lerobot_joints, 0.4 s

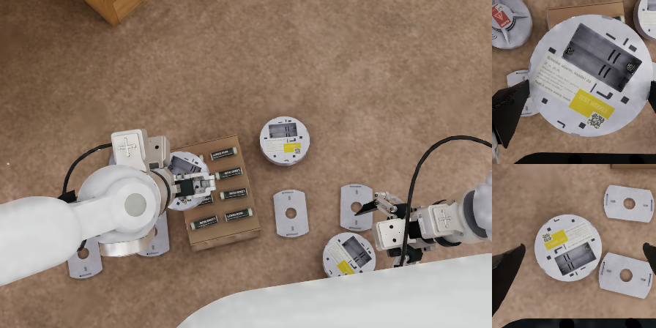R joints -5 25 -83 98 19 0 -18, 260 -187 128, 8 53 -85, 99 2 10, 97. L joints -3 -42 75 -108 -119 8 -47, 397 96 187, 29 -23 -93, -11 -97 20, 96. Camera 102 37 1192, 30 -5 -95, -16 -99 0
{"right_j1.pos": -5.0, "right_j2.pos": 24.9, "right_j3.pos": -83.3, "right_j4.pos": 98.3, "right_j5.pos": 19.3, "right_j6.pos": 0.1, "right_j7.pos": -17.6, "right_grip.pos": 99, "left_j1.pos": -2.7, "left_j2.pos": -41.8, "left_j3.pos": 75.3, "left_j4.pos": -108.4, "left_j5.pos": -118.7, "left_j6.pos": 7.5, "left_j7.pos": -46.7, "left_grip.pos": 98}

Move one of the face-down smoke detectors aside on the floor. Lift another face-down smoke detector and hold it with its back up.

{"right_j1.pos": -9.6, "right_j2.pos": 20.7, "right_j3.pos": -78.5, "right_j4.pos": 101.4, "right_j5.pos": 20.2, "right_j6.pos": 7.7, "right_j7.pos": -12.9, "right_grip.pos": 100, "left_j1.pos": -1.8, "left_j2.pos": -43.4, "left_j3.pos": 74.5, "left_j4.pos": -110.2, "left_j5.pos": -119.9, "left_j6.pos": 4.6, "left_j7.pos": -49.1, "left_grip.pos": 56}
